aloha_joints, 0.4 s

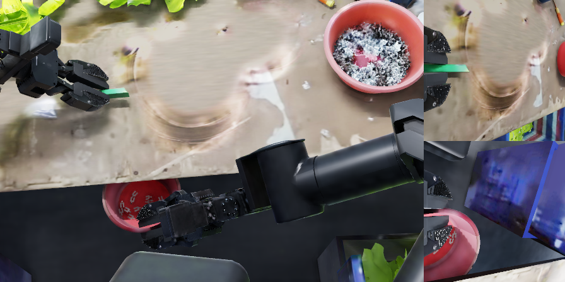R joints 73 -142 -50 -129 -59 12 -2, 304 70 -47, 6 73 -68, 95 17 26, 10. L joints -70 42 -59 -76 25 26 -77, 552 132 39, -2 -72 -70, -100 0 2, 12. Camera -6 -25 1115, 38 -3 -93, -9 -100 0
[-1.216, 0.737, -1.021, -1.335, 0.445, 0.461, -1.348, 0.15, 1.272, -2.478, -0.871, -2.259, -1.024, 0.217, -0.031, 0.12]

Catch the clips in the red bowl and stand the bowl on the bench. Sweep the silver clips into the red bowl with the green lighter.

[-1.234, 0.681, -1.027, -1.198, 0.415, 0.381, -1.380, 0.09, 1.272, -2.478, -0.871, -2.259, -1.024, 0.217, -0.031, 0.00]
